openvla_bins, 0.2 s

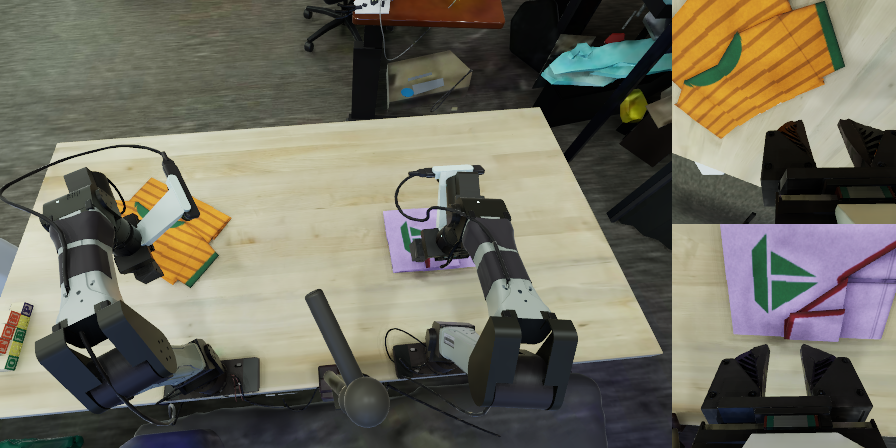R 223 80 849, -6 32 94, 99 -8 10, 38. L -399 74 786, -7 36 93, 49 82 -28, 41. Camera 851, -1 -48 -87

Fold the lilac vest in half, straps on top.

127 131 131 127 129 128 107 128 128 128 128 128 128 111
